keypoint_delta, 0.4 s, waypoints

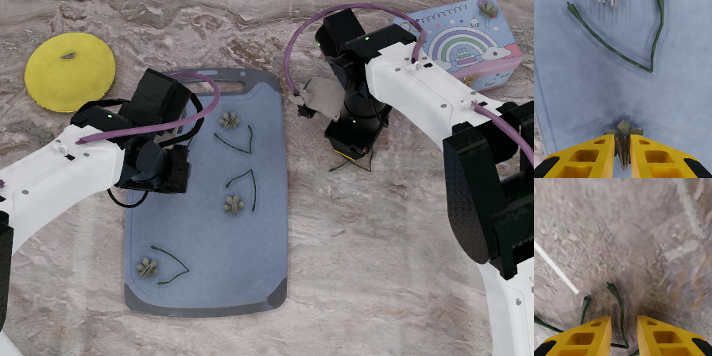R 117 859 393, 0 100 0, 51 -1 86, 17. L -169 835 331, 3 97 23, 99 0 -13, 10. Camera 871, -2 93 36, 100 2 0

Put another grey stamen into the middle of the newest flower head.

R498505501504500504499500497 L501491499512500498482499502
